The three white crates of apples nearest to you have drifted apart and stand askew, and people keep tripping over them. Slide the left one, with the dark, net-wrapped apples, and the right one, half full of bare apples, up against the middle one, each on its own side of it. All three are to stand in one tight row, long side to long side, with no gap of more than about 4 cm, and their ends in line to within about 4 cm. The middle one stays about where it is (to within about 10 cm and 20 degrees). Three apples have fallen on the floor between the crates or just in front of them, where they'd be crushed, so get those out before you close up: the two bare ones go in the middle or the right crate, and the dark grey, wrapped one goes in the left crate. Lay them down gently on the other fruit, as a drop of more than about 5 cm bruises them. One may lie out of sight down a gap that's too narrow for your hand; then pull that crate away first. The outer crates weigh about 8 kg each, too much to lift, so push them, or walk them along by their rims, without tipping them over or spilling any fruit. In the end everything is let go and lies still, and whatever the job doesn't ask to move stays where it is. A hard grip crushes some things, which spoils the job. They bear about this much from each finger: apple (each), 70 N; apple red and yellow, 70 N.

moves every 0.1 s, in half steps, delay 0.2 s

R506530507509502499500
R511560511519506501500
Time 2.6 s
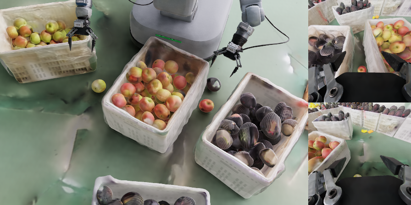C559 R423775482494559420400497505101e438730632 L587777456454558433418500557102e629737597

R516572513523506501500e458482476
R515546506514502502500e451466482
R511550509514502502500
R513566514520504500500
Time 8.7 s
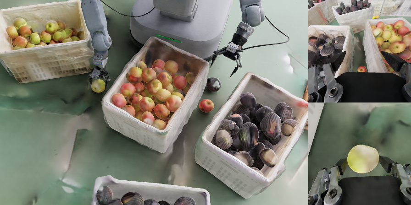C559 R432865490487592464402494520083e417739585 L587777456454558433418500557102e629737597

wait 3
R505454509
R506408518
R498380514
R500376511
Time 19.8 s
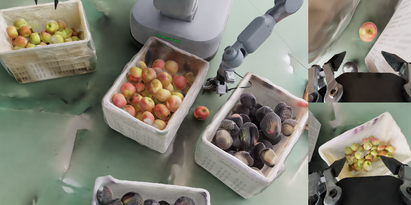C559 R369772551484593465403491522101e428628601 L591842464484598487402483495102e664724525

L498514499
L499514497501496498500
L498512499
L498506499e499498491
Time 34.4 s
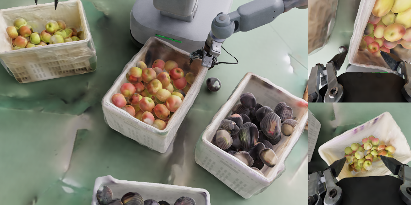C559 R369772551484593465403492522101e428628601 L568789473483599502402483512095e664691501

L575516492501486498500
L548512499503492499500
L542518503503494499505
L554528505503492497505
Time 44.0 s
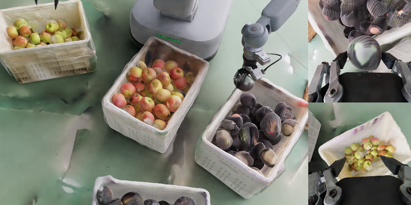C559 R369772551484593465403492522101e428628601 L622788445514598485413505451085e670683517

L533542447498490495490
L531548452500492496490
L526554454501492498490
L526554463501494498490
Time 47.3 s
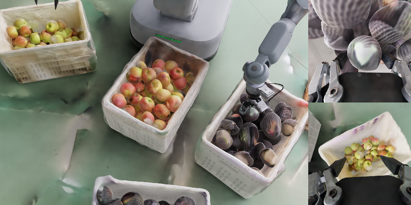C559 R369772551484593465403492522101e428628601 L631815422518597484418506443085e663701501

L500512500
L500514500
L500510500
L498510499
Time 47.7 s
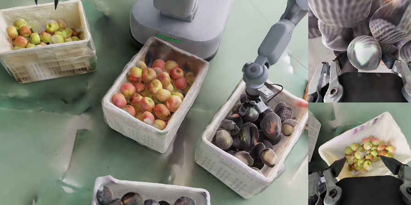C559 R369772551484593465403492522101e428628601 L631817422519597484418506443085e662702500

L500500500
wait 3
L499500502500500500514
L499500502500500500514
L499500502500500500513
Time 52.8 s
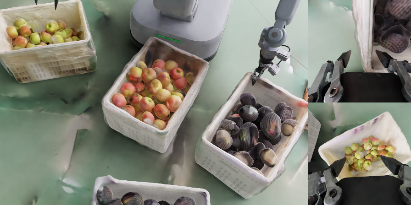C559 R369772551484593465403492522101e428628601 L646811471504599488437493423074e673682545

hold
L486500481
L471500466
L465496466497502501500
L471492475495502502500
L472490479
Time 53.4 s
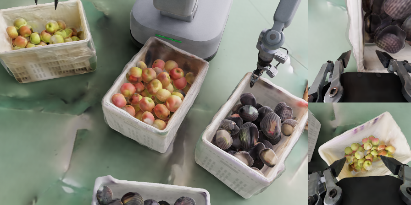C559 R369772551484593465403492522101e428628601 L642811466504599487437493423074e673683541

L466488477496502505500
L459484470492504508500
L455482464490504509500
L452480458489506511500
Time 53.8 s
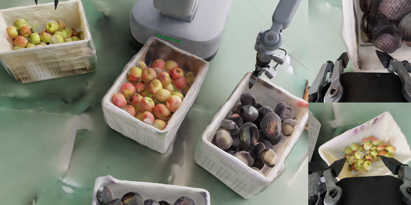C559 R369772551484593465403492522101e428628601 L642811465505599488437494422075e673683540

L449478457489506511500
L448476452489506511500
L446474449486506512500e501518498
L445474446486508512507e500520500
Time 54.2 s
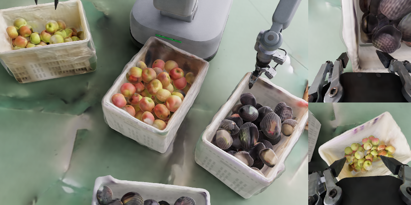C559 R369772551484593465403492522101e428628601 L641811465505599488438493422077e673684540

L443472444485506511500
L439470444484506508500
L436468445484504508500
L432468445484506508500
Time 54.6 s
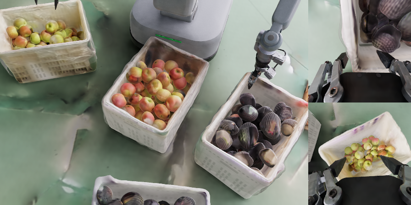C559 R369772551484593465403492522101e428628601 L640811465505599487438493422079e673686540

L436468445482506506500
L427462437481504505500e499514482
L425464442482506506500
L423460435480504507500e500514480
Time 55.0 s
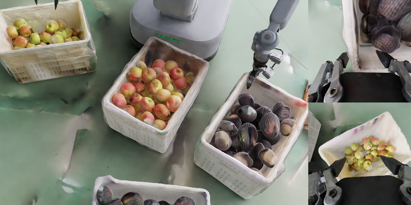C559 R369772551484593465403492522101e428628601 L637810465506599486439493421076e673686539

L418462442482506506500
L391448424475506507500e499518467
L399458447480508507500e498516473
L404454434477506508500e498516473
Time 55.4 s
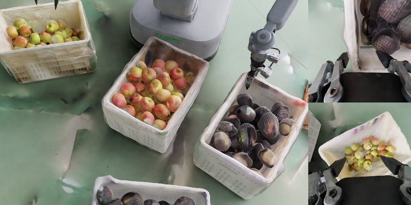C559 R369772551484593465403492522101e428628601 L635810465510599486440494420076e673686537

L404462451484510508500
L390452432478510510500e498512462
L404462451483510510500
L425460440481508509500e499512478
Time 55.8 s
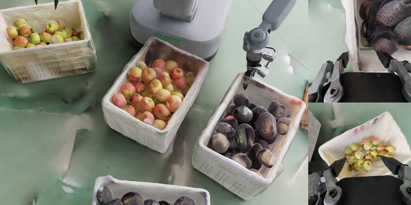C559 R369772551484593465403492522101e428628601 L630809463512598483441493419076e673687533

L427466452485510509500
L436464445484508508500e498512484
L440468453486508507500
L432464456485510509500e498514488
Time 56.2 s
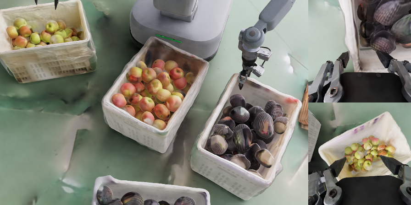C559 R369772551484593465403492522101e428628601 L629809463514597483443494418075e673688531

L459480489493508506500e501510507
L441472481491508507500e501512503
L462484497496504505500
L484496502498502504500
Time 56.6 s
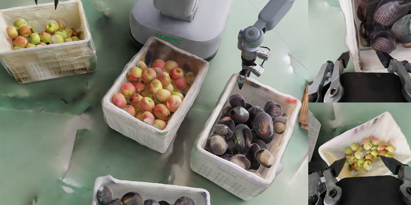C559 R369772551484593465403492522101e428628601 L626807463514597481442492419075e673688532

L491500507
L495502511501502503500
L498504514504500502500
L505504515
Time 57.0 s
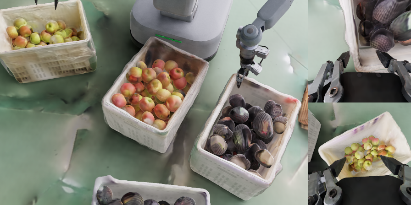C559 R369772551484593465403492522101e428628601 L624807463512597480442491419075e673689533

L504504517503500499500
L502506520503500499514
L498506521504498500500
L499504519504498500496
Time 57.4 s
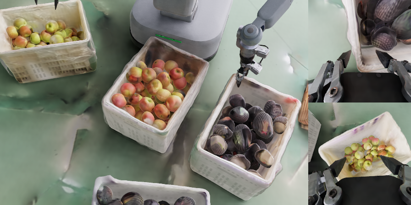C559 R369772551484593465403492522101e428628601 L625807466513597481442492419077e673689533

L497502512503500499489
L499502508501500498490
L498502506
L498502506e501506507
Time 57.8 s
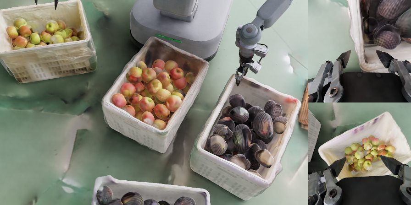C559 R369772551484593465403492522101e428628601 L625808467514598483443493418075e673689534

L500500500
L500500500
hold
hold
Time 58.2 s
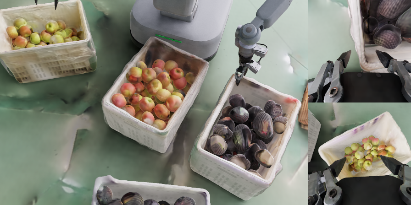C559 R369772551484593465403492522101e428628601 L625808468514598483442494419074e673689534

hold
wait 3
L504454506
L508408512
L514400487495512502500
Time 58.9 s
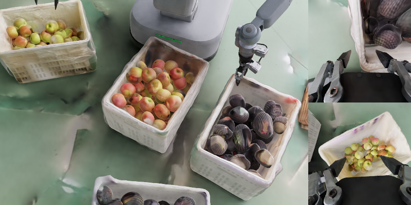C559 R369772551484593465403492522101e428628601 L626805470515598485443496418074e673690538

L525416467495524502500
L546448457496530500500e496484540
L556472450494534500500e498478525
L545492476498518499500
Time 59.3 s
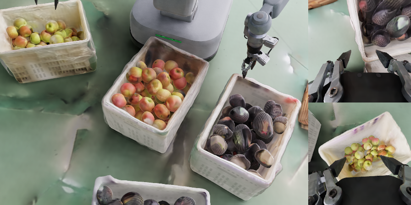C559 R369772551484593465403492522101e428628601 L630789465510597480430492429074e672690551

L543498475498518499500
L548498464498532499500
L565500458496534498500
L566502456494534498500
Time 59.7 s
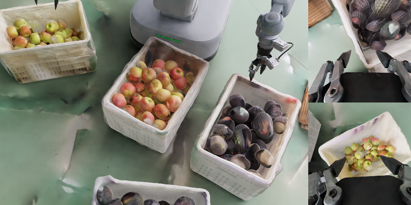C559 R369772551484593465403492522101e428628601 L639788458506597477417492445074e672688554

L567504459494534498500e503460484
L564502455496534498500e504446469
L568506461500534496500
L566506461498534495500
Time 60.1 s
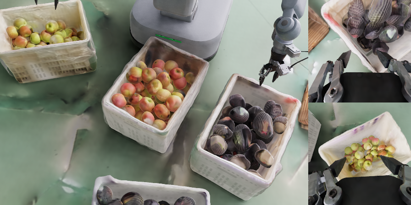C559 R369772551484593465403492522101e428628601 L651788449499596472405490470074e672682551

L567506465500536494500
L568506463502534494500
L566506461502534494500
L564506462502534494500
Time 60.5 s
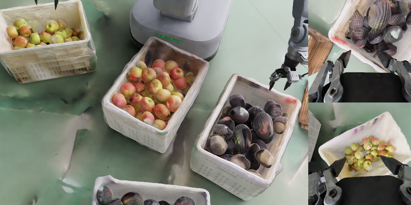C559 R369772551484593465403492522101e428628601 L662789441493596471400492497074e671671539

L560506460506534496500e495502435
L560506460506534496500e495510430
L563506459506534496500
L562506461507534499500
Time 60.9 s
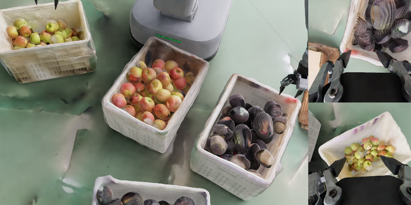C559 R369772551484593465403492522101e428628601 L673790433489597477403495524074e671672527

L555520458504528500500
L551536461503520499500
L529528477502510501500
L514530488
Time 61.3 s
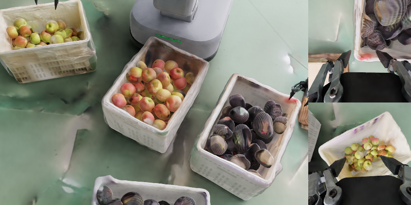C559 R369772551484593465403492522101e428628601 L683795426485598485411494545074e670680517

L508536497
L499544502
L501532503
L501526503
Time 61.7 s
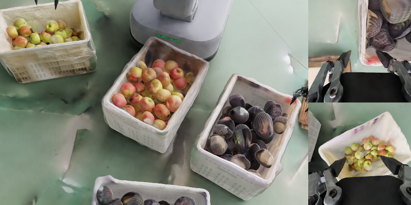C559 R369772551484593465403492522101e428628601 L685801424485598484411493546074e669686512

L499524502
L499522502
L499518502
L499516502
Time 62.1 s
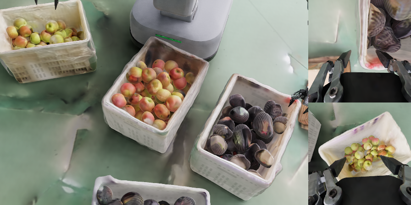C559 R369772551484593465403492522101e428628601 L685805424485598484411493545074e668688510

L497516501
L497516501
L499516502
L499510502
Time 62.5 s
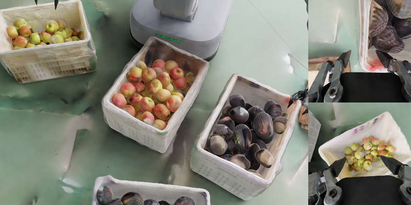C559 R369772551484593465403492522101e428628601 L685808424485598484411494545074e668690509

L497506501
L497504501
L497504501
L497504501
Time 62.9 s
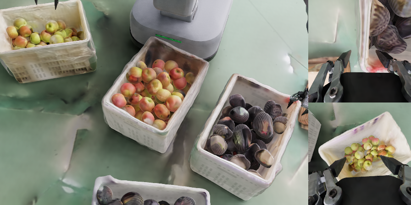C559 R369772551484593465403492522101e428628601 L685809424485598484411494545074e667690509

hold
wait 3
L480500511
L464500524
L459502530
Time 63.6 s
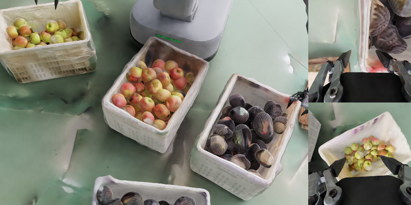C559 R369772551484593465403492522101e428628601 L684809425485598484411494545074e668689510

L465506526505504504500
L469506522504504506500
L463506521505502509500
L456508523507502509500
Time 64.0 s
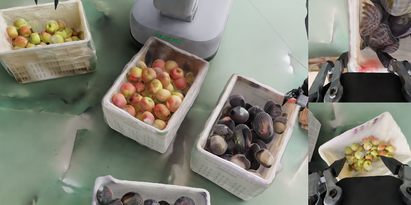C559 R369772551484593465403492522101e428628601 L680809428485597484411494546075e669686512

L448510521506504511500
L444510520508504512500
L440510518508504512500
L436512519507504514500
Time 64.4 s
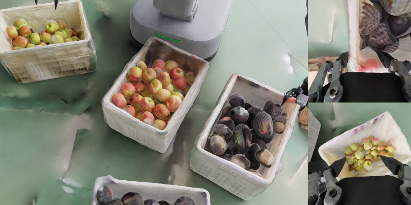C559 R369772551484593465403492522101e428628601 L679809429485598484411494545077e669685512

L431512519507506514507
L430512522507504514500
L429512524507504514500
L427510528506504516500
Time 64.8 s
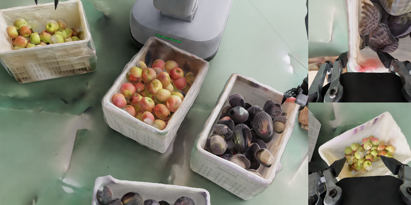C559 R369772551484593465403492522101e428628601 L679809430485598485411493545078e669684513

L427510530506504516500
L427510530507504514500
L427508528505504513500
L427508530505504515500
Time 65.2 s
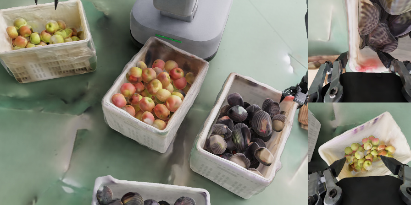C559 R369772551484593465403492522101e428628601 L677809432485598485410492544078e669682514

L427508530505504515500
L427506530505504513500
L427506530505504513500
L427506534505502515500
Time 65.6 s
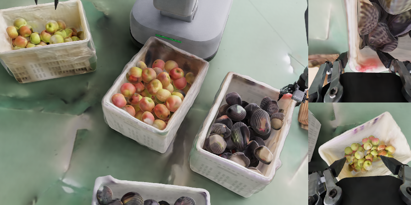C559 R369772551484593465403492522101e428628601 L675809435485598485410492543078e669679516

L429504535505502515500
L431504536505504513500
L432504532505504513500e497478497
L431504530505502513500e495478496
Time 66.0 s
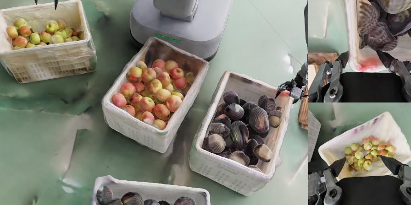C559 R369772551484593465403492522101e428628601 L673808439484598485410492542078e669676517

L431504530506502511500
L431502530503502512500
L432502528503502512500
L437504526505504513500
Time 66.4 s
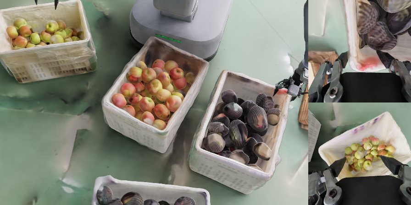C559 R369772551484593465403492522101e428628601 L671808443485598485409492540078e669672518

L438504524505504513500
L438504528505504513500
L438504528503502512500
L441504527503502512500
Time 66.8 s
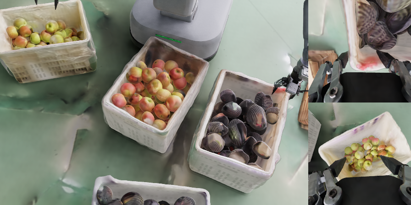C559 R369772551484593465403492522101e428628601 L670807445484598485409492540078e669670519

L442506525505504513500
L442506523505504513500
L443506522505502513500
L443506522505502513500e497496492
